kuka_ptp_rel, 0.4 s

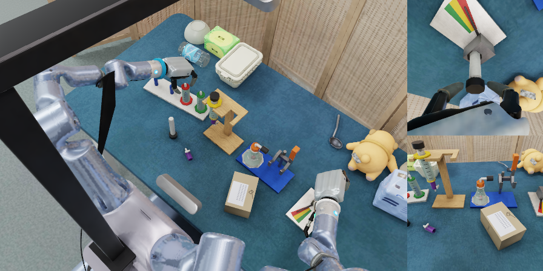R joints 32 -71 22 -90 -69 36 -61, 466 -303 117, 31 -35 -88, 76 65 1, 39, tips 3 69 132, 5 131 140, -7 87 84, -25 86 81, -44 91 80. L joints -21 -85 -58 -72 -36 2 142, 480 322 86, -5 -26 -96, 99 -16 -1, 44, tips -1 61 137, 1 127 145, 11 83 87, 29 84 82, 48 90 80. Camera -112 -302 1196, 38 34 -86, 67 -74 0

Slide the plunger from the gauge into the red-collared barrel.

R: GRIP(0.0)
R: SET_thumb({thumb_x -0.1, thumb_y 3.1, thumb_z -0.7})
R: SET_index({index_x 0.1, index_y -5.2, index_z -1.3})
L: PTP_REL {A1 0.08, A2 -0.21, A3 -0.12, A4 0.23, A5 0.20, A6 -0.50, A7 0.10}
L: GRIP(0.0)
L: SET_thumb({thumb_x 0.1, thumb_y 6.3, thumb_z -1.2})
L: SET_index({index_x 0.3, index_y -6.8, index_z -1.6})
